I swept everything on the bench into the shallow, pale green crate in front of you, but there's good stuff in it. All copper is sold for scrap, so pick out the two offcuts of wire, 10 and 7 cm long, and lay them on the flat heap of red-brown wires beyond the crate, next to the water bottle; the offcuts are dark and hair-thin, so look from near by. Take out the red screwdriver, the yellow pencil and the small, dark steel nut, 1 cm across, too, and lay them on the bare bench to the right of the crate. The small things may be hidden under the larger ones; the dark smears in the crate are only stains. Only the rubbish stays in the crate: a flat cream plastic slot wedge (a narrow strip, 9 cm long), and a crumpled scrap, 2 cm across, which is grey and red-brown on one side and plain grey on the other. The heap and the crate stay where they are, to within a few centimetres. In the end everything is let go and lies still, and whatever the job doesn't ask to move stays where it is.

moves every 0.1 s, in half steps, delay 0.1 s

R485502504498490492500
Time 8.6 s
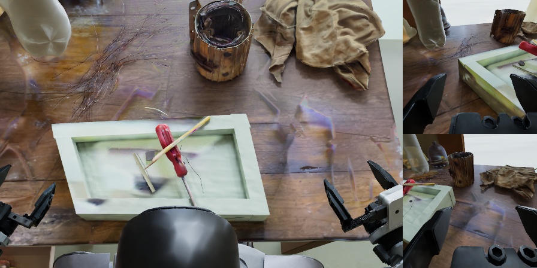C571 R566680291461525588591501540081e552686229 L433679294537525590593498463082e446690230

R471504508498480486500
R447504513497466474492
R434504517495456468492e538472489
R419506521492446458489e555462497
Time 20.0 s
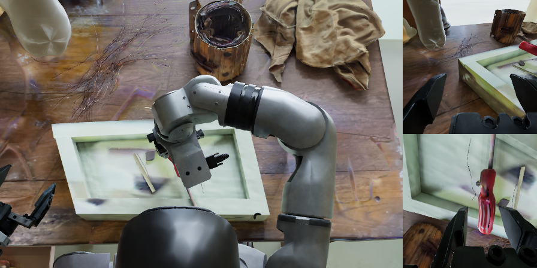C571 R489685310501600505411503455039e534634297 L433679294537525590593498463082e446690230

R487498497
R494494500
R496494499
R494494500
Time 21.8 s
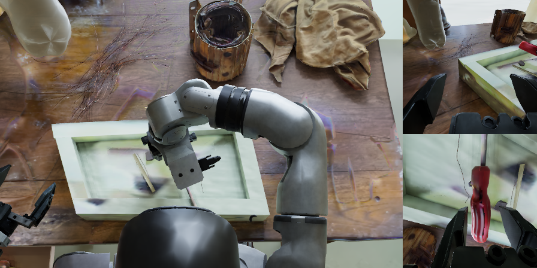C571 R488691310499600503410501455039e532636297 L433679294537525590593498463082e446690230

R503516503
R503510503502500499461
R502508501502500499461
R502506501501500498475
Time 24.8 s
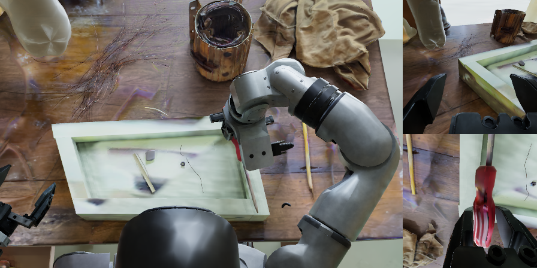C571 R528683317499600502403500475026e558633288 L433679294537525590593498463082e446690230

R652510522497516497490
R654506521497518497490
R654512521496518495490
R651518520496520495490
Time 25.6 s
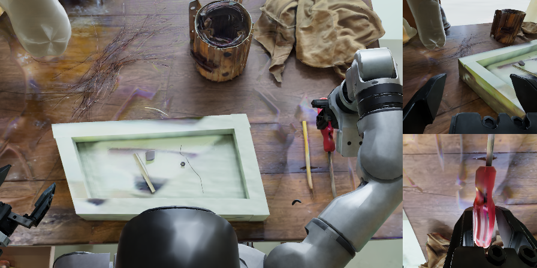C571 R567695324498600499400498493026e561638287 L433679294537525590593498463082e446690230

R548578501500504492490
R537566504500502492490
R525550501498502492490
R524540497498500492490
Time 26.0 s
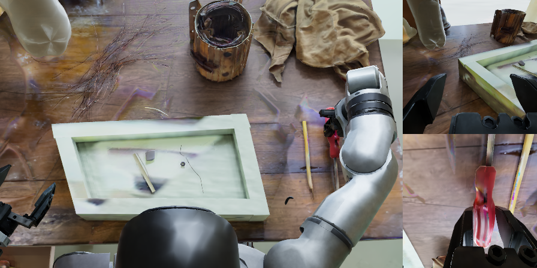C571 R571708324498600499400498495026e559646289 L433679294537525590593498463082e446690230

R521522494498500492518
R519510493498500492518
R516504491498500492515
R514504492496500493500
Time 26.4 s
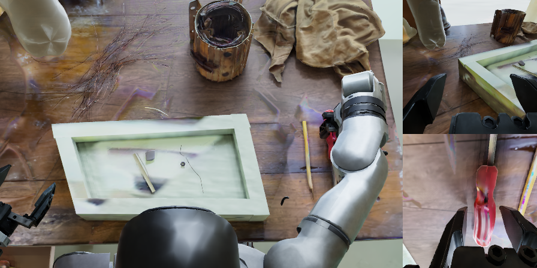C571 R572710325499600500400499495042e558649289 L433679294537525590593498463082e446690230

R512504490496500495500
R514504490496500495500
R514502490
R507502496
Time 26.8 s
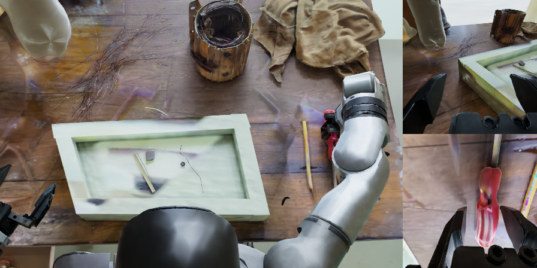C571 R573710324500600499400500495042e559648289 L433679294537525590593498463082e446690230

R505502496e495496504
R504500499
hold
hold
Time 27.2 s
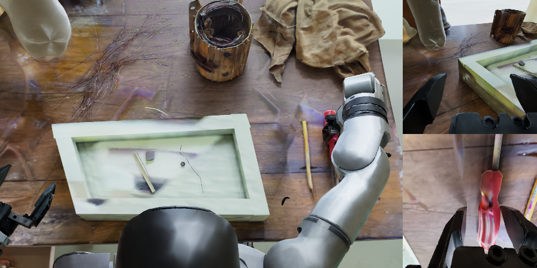C571 R574710323501600498400501495042e559648289 L433679294537525590593498463082e446690230

hold
hold
R498480499
R494462500500502500500
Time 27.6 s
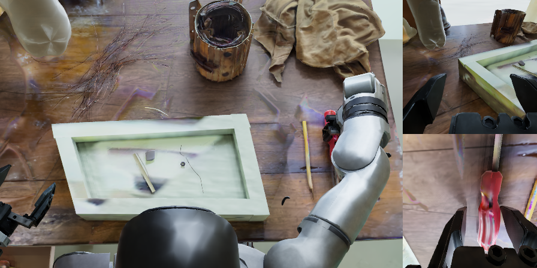C571 R574710324501600499400501495042e559646289 L433679294537525590593498463082e446690230

R484424494498506501500
R473400493496508501500
R445390482494516502500
R420402473492522502500
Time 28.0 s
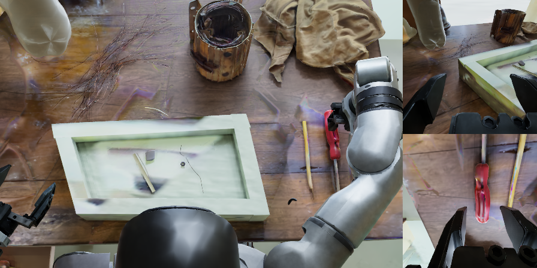C571 R571691323505600500400505504042e561635286 L433679294537525590593498463082e446690230

R374438467493528510493
R347468466495530512493
R329494453491542511491
R323514432482554511494
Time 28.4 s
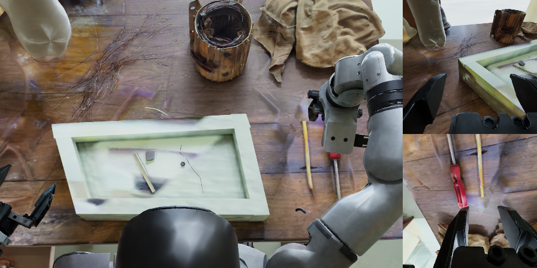C571 R551683323503600505401502512034e561626283 L433679294537525590593498463082e446690230

R339522429479554508492
R352516448487546504495
R351508459490542503492e444492537
R352506463495540504495e429498543
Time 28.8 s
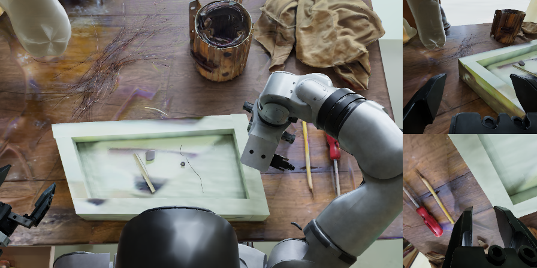C571 R523686313501600496409502542023e552620286 L433679294537525590593498463082e446690230

R355510466497538505494
R366516467497536503500
R395532476497530505500
R420544483499526504500
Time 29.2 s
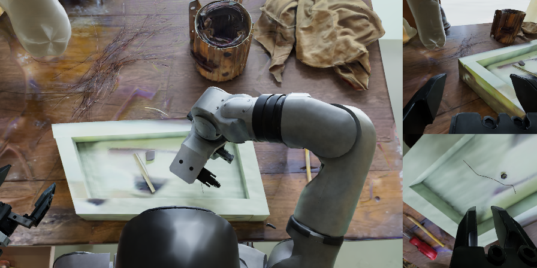C571 R503691307500600494418503557019e539622292 L433679294537525590593498463082e446690230

R448542492499518504500
R461532494499512502500e474536518
R479514498501506504500e493524510
R485502498
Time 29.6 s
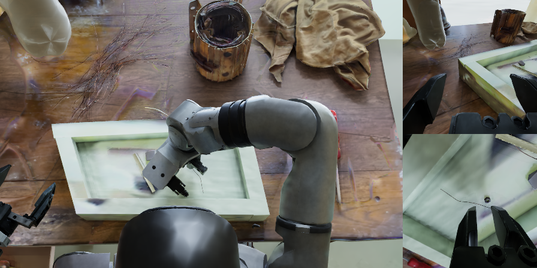C571 R499697306499600493423503564019e533626295 L433679294537525590593498463082e446690230

R489496499
R491498498
R491498498
R491498498
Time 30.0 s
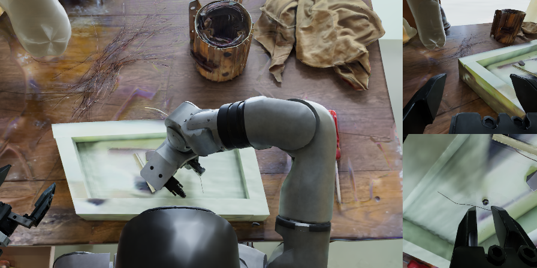C571 R498697306499600495423502564019e533627295 L433679294537525590593498463082e446690230

R493498498
R495500497
hold
hold
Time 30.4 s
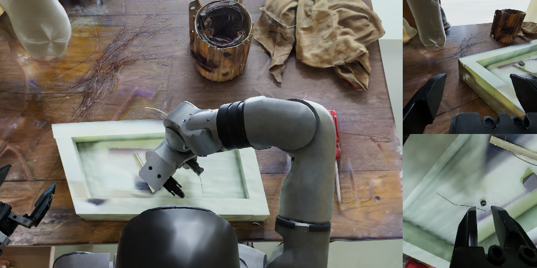C571 R497696306498600495423502563019e532627295 L433679294537525590593498463082e446690230

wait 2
R500504500
R499508502500496500500
R499510502
R499510504500494500500
R503510503
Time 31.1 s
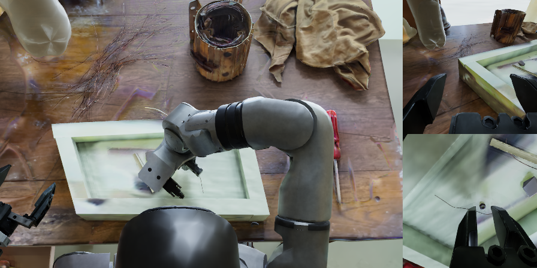C571 R497698306498600494421502561019e532628296 L433679294537525590593498463082e446690230

R503512503
R503512503
R501512502
R503510503
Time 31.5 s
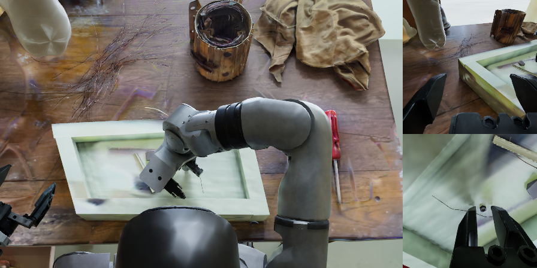C571 R497700306498600494420502560019e532629296 L433679294537525590593498463082e446690230

R502510501
R503508503
R500500500
hold
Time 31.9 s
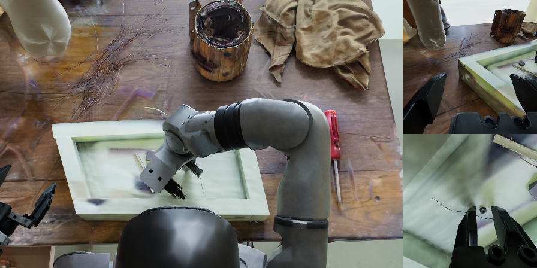C571 R497700306498600494420502560019e532630296 L433679294537525590593498463082e446690230

hold
hold
R500500500500500500482
R500500500500500500482
R502500499500500500493
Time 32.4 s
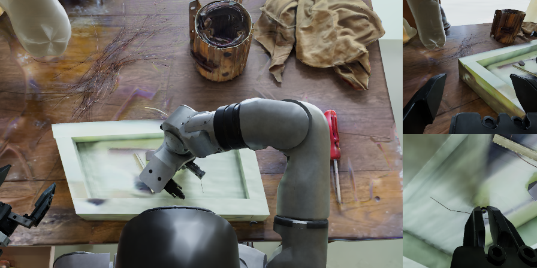C571 R496700307498600495420501560007e531630296 L433679294537525590593498463082e446690230

R502500499498500501494
R502500499500500500494
hold
R502492499
R502484499
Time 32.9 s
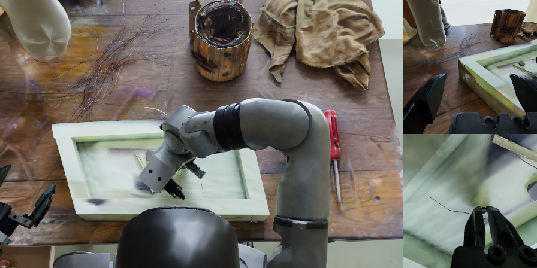C571 R497700306497600495420501560007e532629296 L433679294537525590593498463082e446690230

R502466501
R502452499
R508444498
R513442496
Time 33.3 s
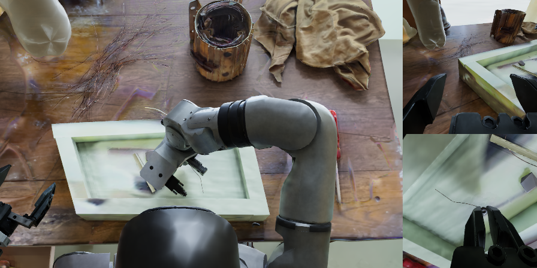C571 R498692307498600496420501560007e534625294 L433679294537525590593498463082e446690230

R515456496
R513468496
R507484496
R501492498
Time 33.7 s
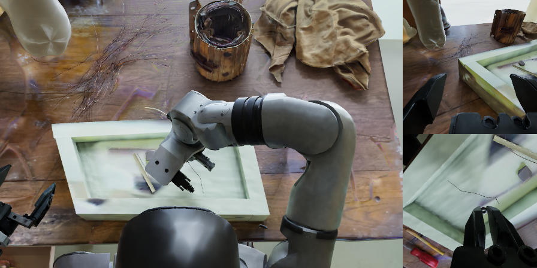C571 R501687307498600495420501560007e537621292 L433679294537525590593498463082e446690230

R498496499
R496496499
R496496501
R496496501
hold
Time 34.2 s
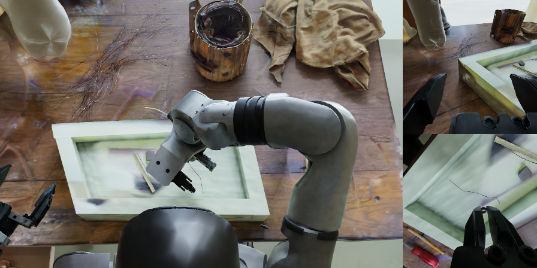C571 R500687307498600495420501560007e538621292 L433679294537525590593498463082e446690230

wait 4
R518488503500494500494
R533474505501488502494
R578476511505468503494
R612486514507450504494
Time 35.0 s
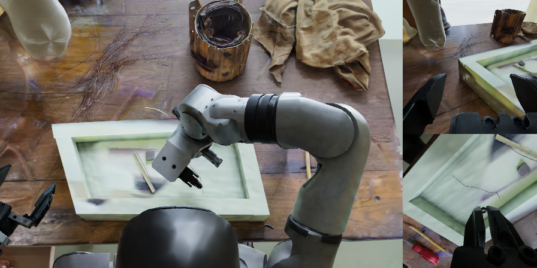C571 R508682309494600496416497554007e548621288 L433679294537525590593498463082e446690230

R640500517507436504494
R647510514507428502494
R646526515509430502494e578554459
R641538514508434500494e554556472
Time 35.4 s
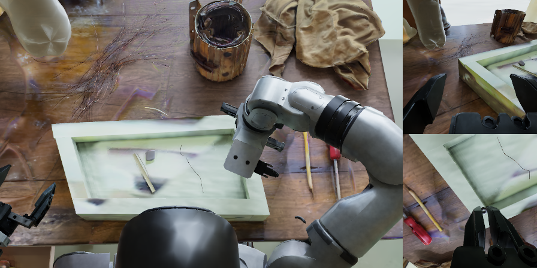C571 R532685312490599497403491521007e563626281 L433679294537525590593498463082e446690230

R605560512506448500494
R576576512506462500494
R552588506504476499494
R538588508504484499494
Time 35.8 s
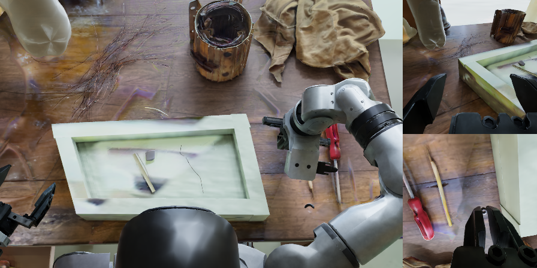C571 R544696313489599497401489501007e567634280 L433679294537525590593498463082e446690230

R523576508504488499494
R519566507504492499494
R512550505
R505540503
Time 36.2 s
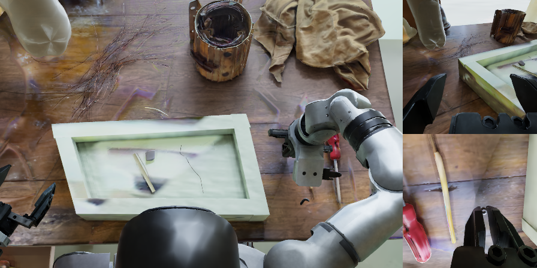C571 R547708314489599498401489497007e567641281 L433679294537525590593498463082e446690230

R501522502500498500514
R500512500500498500512
R501506498498498501509e501512498
R498504494
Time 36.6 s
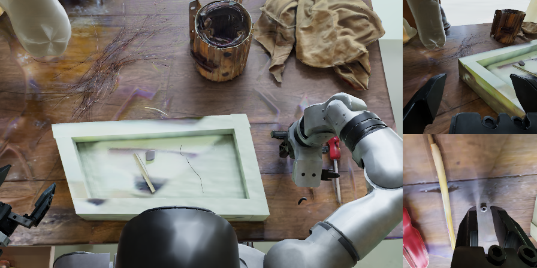C571 R547711315489599499401488496018e567643282 L433679294537525590593498463082e446690230

R499502496
hold
R499504496
R499504496
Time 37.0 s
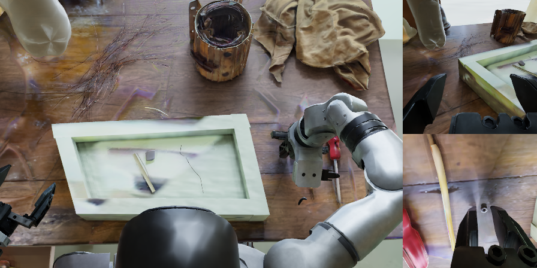C571 R547711314489599498401489496018e567644282 L433679294537525590593498463082e446690230

hold
hold
hold
hold
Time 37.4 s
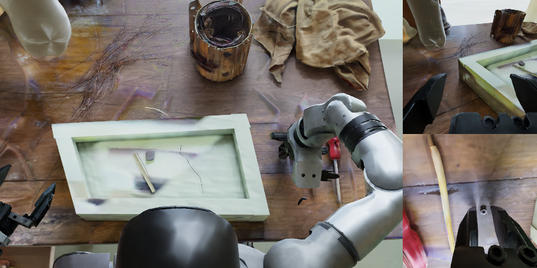C571 R547711314489599498401489496018e567643282 L433679294537525590593498463082e446690230

R500484500 L513502503500510506500
R500466500 L526502503497520513500
R500430500 L552506506497538528489
R499406496500502500500 L566510506496550538489e465472481
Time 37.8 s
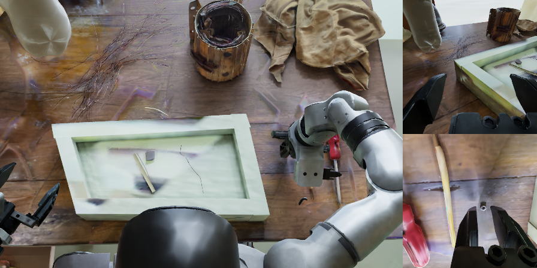C571 R548706315490599498401490495018e567640281 L437679294544528585588504453077e444688230

R511396487495506495500 L581512508496562545485e454464484
R520400474490510493500 L590510510496568545491
R528420467488512489500 L596508510498570544487
R532436466488514489500 L591512507494568545491
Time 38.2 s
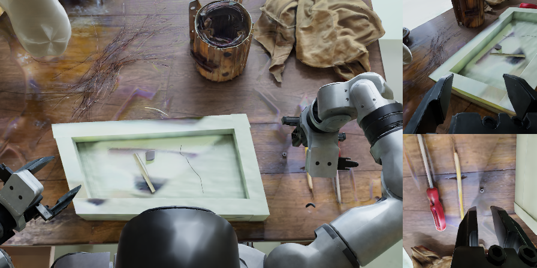C571 R551687314496600498400496499018e568632278 L452682295563545563560523423059e435682231

R525460470489510491500 L590514508495568547486e427442556
R516472477490508494500 L587516507493566548491e425426573
R509488487493506498500 L587516507492566544487
R504494493496504501500 L589514506493566541491
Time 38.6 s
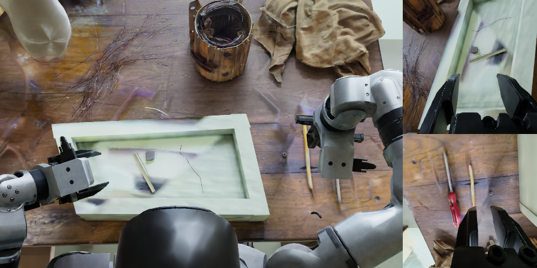C571 R555681310502600493400502503018e569628275 L470684296566569530507534406041e424670248

L584520503489564543486
L581526500486562546490
L577532499482558547487e546446649
L570540497481558549492e573458641
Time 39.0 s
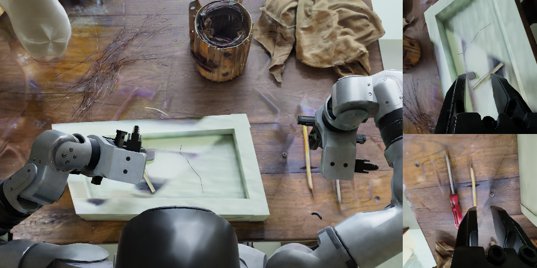C571 R555681309502600493400502503018e569628275 L484684297555583507464531412026e425660270

L561548502483554551490
L556548507489550549494
L550554515495544541495
L545556519500538535500
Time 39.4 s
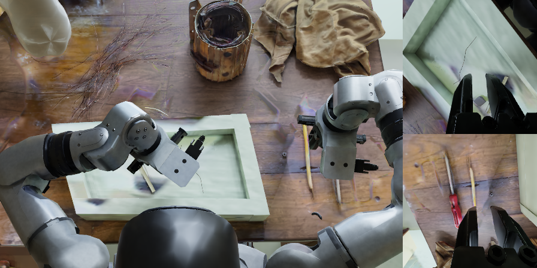C571 R555681309501600493400501504018e569628275 L496692295529594484430510429016e439656289

L533548520503528524500e564480534
L524534520505520517500e546472524
L511516518505508509500
L511504509
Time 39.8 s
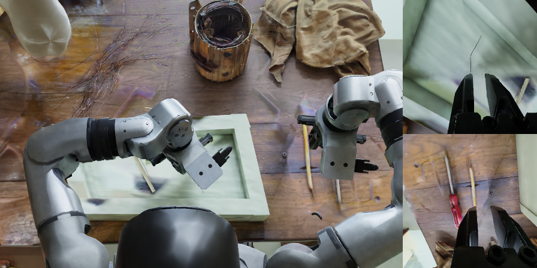C571 R555681309501600493400501504018e569628275 L499701296513597480420499440015e449654295

L507490510
L509486510505500496500
L510484512505500496500
L510486512505500496500
